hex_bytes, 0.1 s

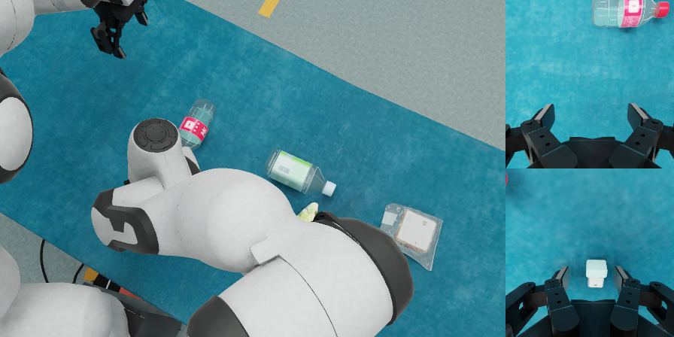R -224 995 266, -22 97 -9, 41 1 -91, 53. L -256 850 592, 13 99 -7, -44 0 -90, 85. Camera 1023, 0 94 33, 100 0 0

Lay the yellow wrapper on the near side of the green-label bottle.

80080E7317F98147D65EF800800800800800800000
